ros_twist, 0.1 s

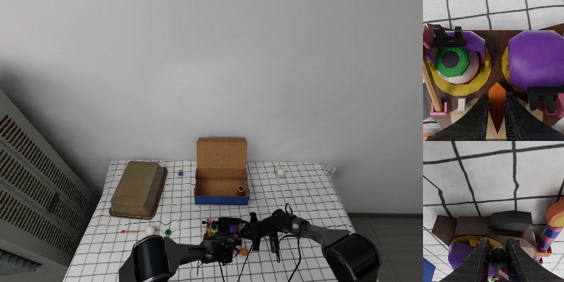R 223 -88 51, 7 51 -86, -100 5 -5, 14. L 212 2 48, 44 -2 -90, -5 -100 0, 14. Camera -67 48 936, 69 1 -73, 1 -100 0

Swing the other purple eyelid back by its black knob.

right_twist: {linear: {x: 0.030, y: -0.001, z: 0.021}, angular: {x: 0.08, y: 0.56, z: 0.02}}
right_gripper: {position: 0.013}
left_twist: {linear: {x: -0.011, y: -0.006, z: 0.000}, angular: {x: 0.00, y: 0.00, z: 0.00}}
left_gripper: {position: 0.000}
